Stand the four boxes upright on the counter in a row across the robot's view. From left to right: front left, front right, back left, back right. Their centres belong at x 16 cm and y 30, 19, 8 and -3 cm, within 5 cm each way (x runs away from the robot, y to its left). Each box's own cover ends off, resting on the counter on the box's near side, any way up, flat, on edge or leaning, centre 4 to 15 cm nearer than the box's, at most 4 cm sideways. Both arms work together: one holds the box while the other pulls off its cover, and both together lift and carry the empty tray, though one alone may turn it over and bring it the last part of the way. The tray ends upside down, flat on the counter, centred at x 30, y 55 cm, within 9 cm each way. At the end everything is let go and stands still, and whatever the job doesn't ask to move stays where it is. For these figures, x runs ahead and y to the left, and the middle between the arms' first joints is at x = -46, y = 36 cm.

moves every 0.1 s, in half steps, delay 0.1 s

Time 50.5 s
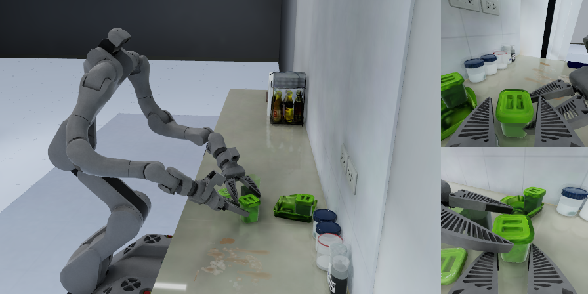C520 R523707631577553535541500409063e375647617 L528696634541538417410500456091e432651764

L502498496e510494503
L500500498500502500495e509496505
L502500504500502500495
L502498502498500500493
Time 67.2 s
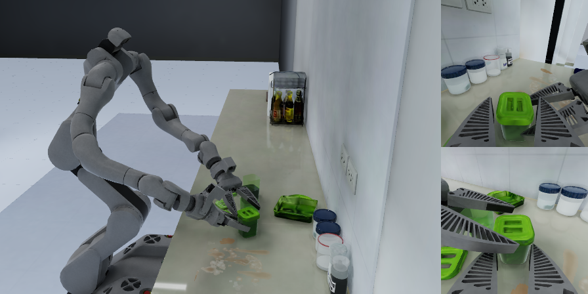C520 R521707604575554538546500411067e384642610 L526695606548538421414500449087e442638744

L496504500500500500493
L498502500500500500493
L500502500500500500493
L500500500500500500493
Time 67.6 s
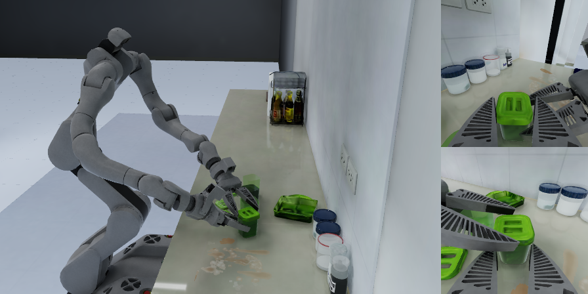C520 R521707604575554538546500411067e384642610 L526695606547538420414500449077e442638744

L500500500500500500493
L500500500500500500493
L500500500500500500493
L500500500500500500493
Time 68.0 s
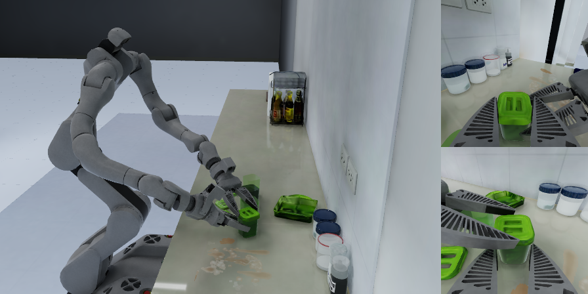C520 R521707604575554538546500411067e384642610 L526695606548538421414500449071e442638744

L500500500500500500495
L500500500500500500507
L500492500
L500482500
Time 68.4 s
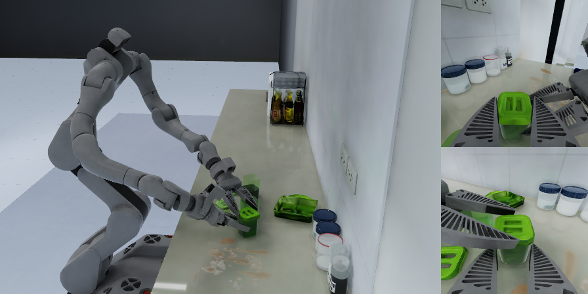C520 R521707604575554539546500411067e384642610 L526695606548538421414500449070e442638745

L500458500e512500519
L500438500e514500523
L509460507
L506486503
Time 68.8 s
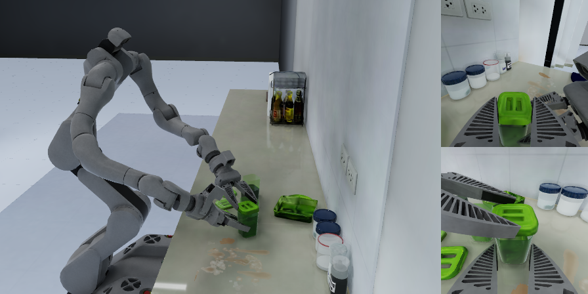C520 R521707604575554539546500411067e384642610 L525686605547537420414500449070e443638747

hold
hold
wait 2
R500500498500500500520
R500500500500500500520
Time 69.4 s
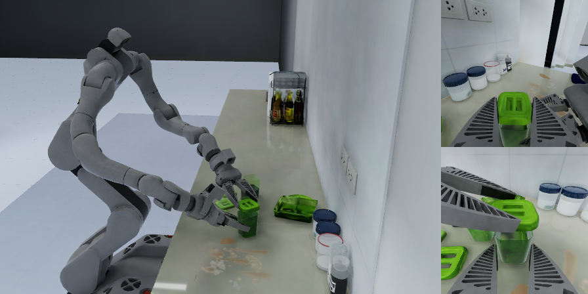C520 R521707604575554539546500411067e384642610 L526686606547538420414500449070e444638748

R500500498500500500519
R502498500500500500505
hold
hold
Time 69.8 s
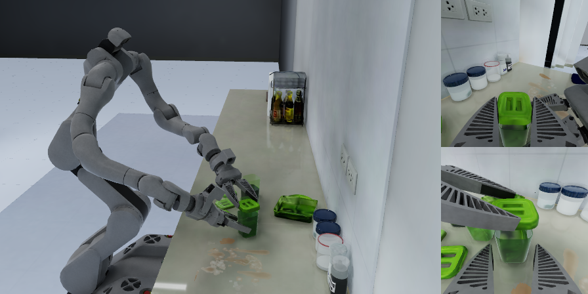C520 R521708604575554539546500411085e384642610 L526686606547538420414500449070e444638748

hold
R483492494
R465484487
R455482474 L490502501
R457484468 L480502504
R479484452500504502500 L460506506500498500500e484522522
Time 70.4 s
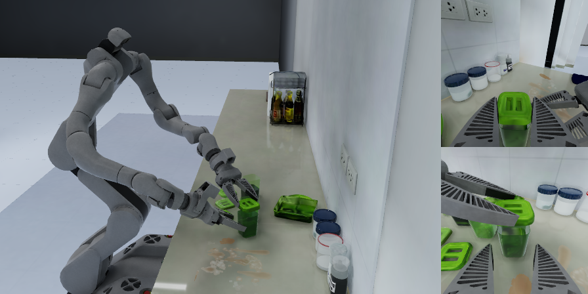C520 R516704601575554539546500411085e380640608 L525685606548537420414500449070e443639748

R500484440498506502500 L447510511e474530527
R515482430498508502500 L441512516500496500500
R525478429498508502500 L437514514
R530478439498512504500 L431516513500496500500
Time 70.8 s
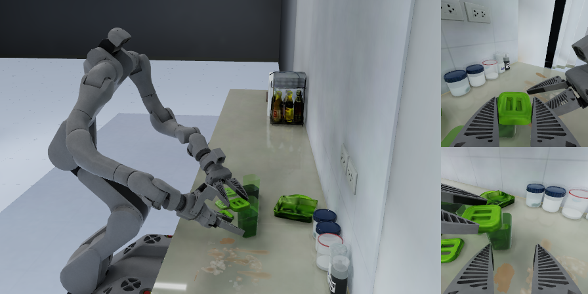C520 R516702588575556535542501409085e382637605 L513686608550537421415500447070e436646753

R535474442496514504500 L433516515502494500500
R541470470498520502460 L443520512
R547464489498526500460 L459520508500498500500
R545460512500530500471 L476532504
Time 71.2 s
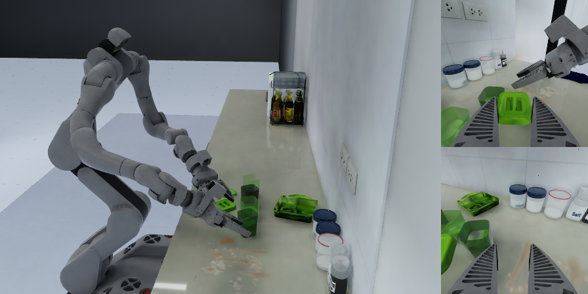C520 R523696580577559524530499405054e387636604 L503689610552538423417500444071e429651755

R542466520502534502495 L486542497502498500500
R541468526502536502500 L493558495
R543464528502538502500 L493560491502500502500
R549458533502536500500 L493564491
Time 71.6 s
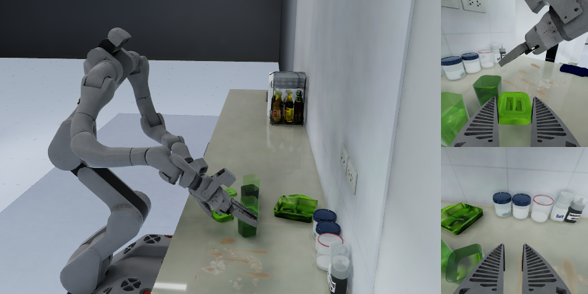C520 R532690582580560503504499400037e388641609 L501699610552539424418500443070e427652754

R556456537502534498500 L495562488
R555468545504528498500 L497550492
R551474551504520498500 L500538496
R547484552504514500500 L500522496e515488489
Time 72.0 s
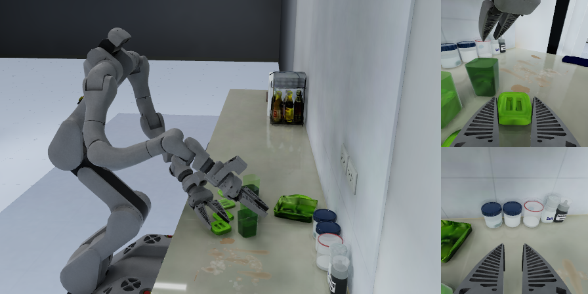C520 R541684588578560484481498402037e400648621 L500712609552540425418499443070e427650751

R543492552504510500500 L498512496e515490492
R541496552504508500500 L506504499
R537502553502508500500
R538504557502508500500 L500498498500500500523
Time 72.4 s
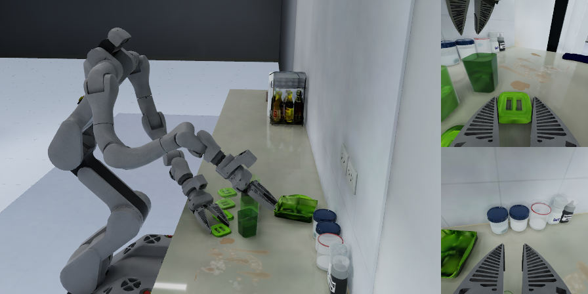C520 R549684598576561479473500404037e411651632 L500715609552540424418500443070e429649750

R536508559502506500500e532500539 L498498498500500500523
R532510561502506500500e525498534 L496496498500500500514
R532512557502506500500 L496494500
R530516561 L487482515e501510528
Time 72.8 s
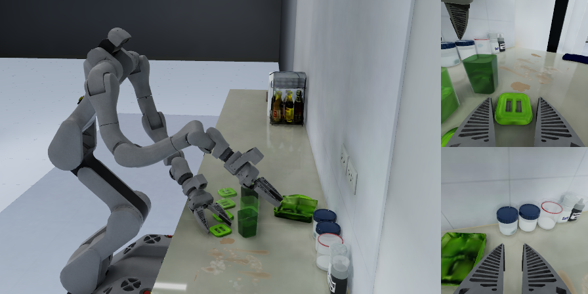C520 R556686610575562475469499405037e417651641 L500714608552539424418500443091e429649750

R526518562502504500500 L479472528e493518547
R522522560 L480470538
R520524562502502500500 L478472538
R518528559 L480476540
